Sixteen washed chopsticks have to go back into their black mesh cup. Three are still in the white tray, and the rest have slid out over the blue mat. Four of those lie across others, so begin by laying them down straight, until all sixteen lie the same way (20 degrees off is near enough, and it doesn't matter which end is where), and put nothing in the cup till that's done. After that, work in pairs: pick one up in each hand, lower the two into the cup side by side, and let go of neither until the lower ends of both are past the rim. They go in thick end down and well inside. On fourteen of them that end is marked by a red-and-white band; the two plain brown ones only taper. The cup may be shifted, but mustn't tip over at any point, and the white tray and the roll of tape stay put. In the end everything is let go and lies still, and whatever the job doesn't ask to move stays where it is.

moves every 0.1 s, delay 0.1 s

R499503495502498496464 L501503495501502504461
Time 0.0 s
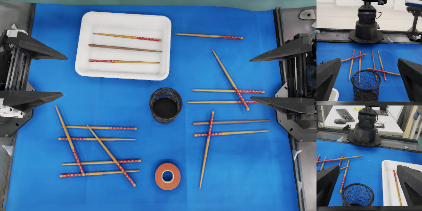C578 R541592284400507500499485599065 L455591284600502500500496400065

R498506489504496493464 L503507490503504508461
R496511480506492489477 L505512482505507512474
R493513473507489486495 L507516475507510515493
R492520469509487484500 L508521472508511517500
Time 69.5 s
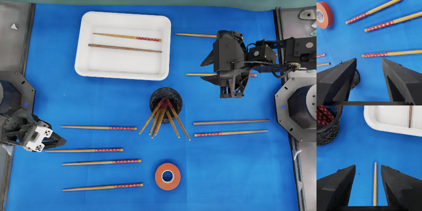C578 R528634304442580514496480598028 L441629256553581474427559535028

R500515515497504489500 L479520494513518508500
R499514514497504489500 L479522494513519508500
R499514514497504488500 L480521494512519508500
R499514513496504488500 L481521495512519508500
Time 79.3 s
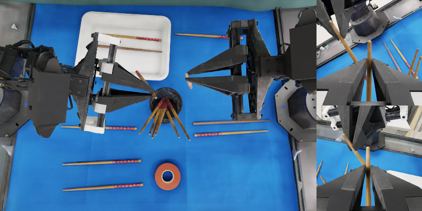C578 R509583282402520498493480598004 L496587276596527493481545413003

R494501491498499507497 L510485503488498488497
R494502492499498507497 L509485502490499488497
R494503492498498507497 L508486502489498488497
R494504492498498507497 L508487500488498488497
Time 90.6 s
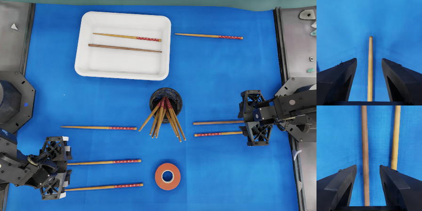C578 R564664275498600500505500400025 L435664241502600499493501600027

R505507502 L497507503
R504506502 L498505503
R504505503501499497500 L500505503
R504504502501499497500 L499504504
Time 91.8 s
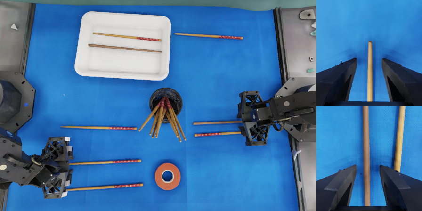C578 R564667275499600500506500400025 L434667241501600499494501600027

hold
hold
hold
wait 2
R501499501500500500488 L499499500500500500486
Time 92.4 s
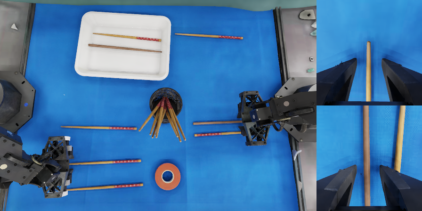C578 R564667275500600500506500400025 L434667241501600499494501600027

R501499501500500500488 L500497499500500500486
R500499500500500500479 L500498499500500500478
R499499499500500501485 L501498499500500500485
R499499499499500501495 L501498498
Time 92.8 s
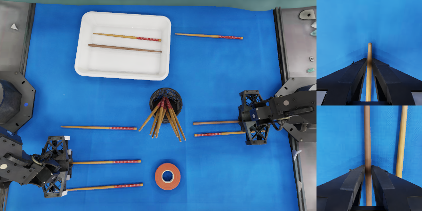C578 R565667276500600501506501400006 L434667241500600500494500600004

R498499499499500501495 L502498499
R499499499500499501495 L502498498
L502498498
R500494499 L501492498
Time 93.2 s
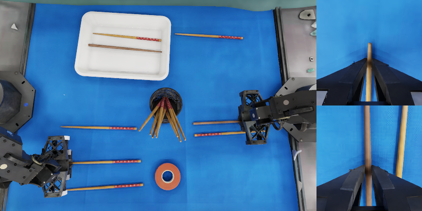C578 R565667276500600501506500400005 L434667242500600500494500600004

R500489499 L498486499
R498480499499504503495 L497473499498497497497
R496473499499509505495 L496463499496494496497
R492467500499514508495 L497457501494489494497
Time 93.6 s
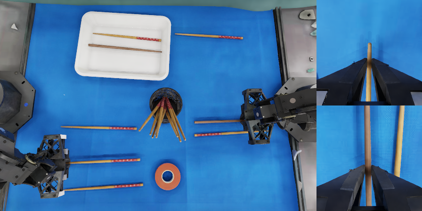C578 R565662276499600500503500400005 L434661242501600499491501600004

R490465500498517510495 L498456503493485493497
R487464500497519511495 L501457505492483493497
R486465500496520511495 L505459507492482494497
R484466501496520511495 L509461510492480494497
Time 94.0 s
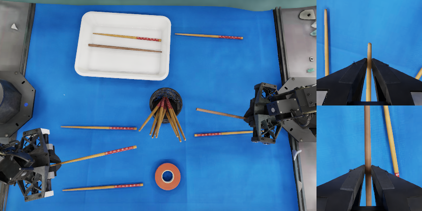C578 R563651276488599499482496402005 L434645243511599491474511596004

R483466501495521511495 L514460509492480494497
R481467501495521511495 L517460508491480494497
R481467502494520511495 L519462509491479494497
R480469501493520511495 L521464509491479494497
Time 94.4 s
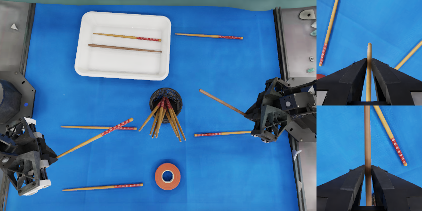C578 R559640276475597497458487410005 L438632247520597486453522585004

R479469502493520512495 L522465508491479494497
R479470501492520512495 L524466508490479493497
R478470501492520512495 L524467509490479493497
R478471501491519512495 L525469509490480493497
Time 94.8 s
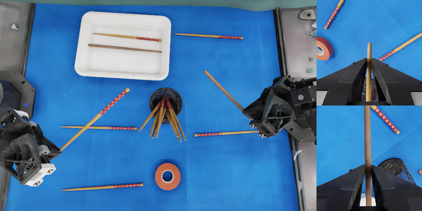C578 R554631277463593496440473425005 L444620250531593483435534568004

R477471501490519512495 L526470509490480493497
R477472501490519512495 L527470509490480493497
R477473501489519512495 L527471509489480493497
R476473501489518512495 L527473509489481492497
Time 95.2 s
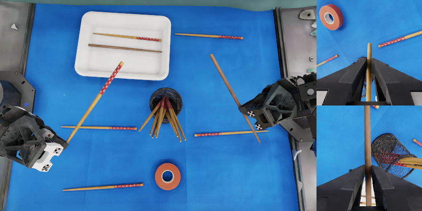C578 R548624277451587496428458444005 L452611254542589482424546546004

R476474501488517512495 L527474509488481492497
R476474502487517513495 L527474509488481492497
R476475501487517513495 L527475510488481492497
R477475501486517513495 L527477509487482491497
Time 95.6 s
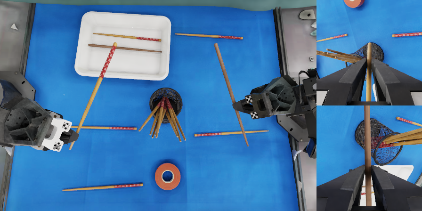C578 R542617278440580495425442468005 L460603258553583482420556521004

R477476501486516513495 L528479510487483491497
R477477501486515513495 L528480509487483491497
R476476501485515513495 L527480509486483491497
R477478501484515512495 L527481509486484491497
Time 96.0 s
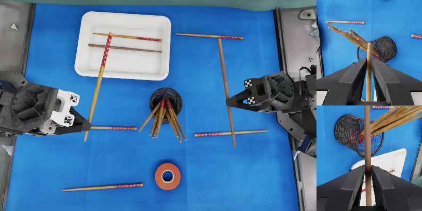C578 R536612278430571495429430493005 L467597262564574483424565496004

R477479502484515513495 L526482509486484490497
R477480502484514513495 L526482509485485490497
R478481501484513513495 L525483508485486490497
R479484502483512512495 L525485509485486490497
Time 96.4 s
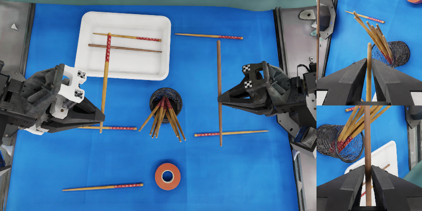C578 R529607278421561495440423519005 L475592265575565484434569471004

R480485502483511512495 L524486508484487490497
R481487503482511512495 L523488509484487490497
R482488502481511512495 L522489509484487490497
R482489502481510512495 L521494509484488491497
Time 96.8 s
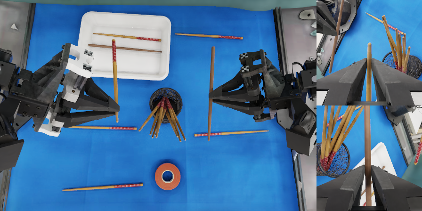C578 R524603279413549495454422543005 L482587269584553486449569449004

R483490502482509511495 L521494508484490490497
R484491502481509511495 L520495509484490490497
R484491502481509512495 L519496508483490490497
R484492502480508512495 L518496507483491490497
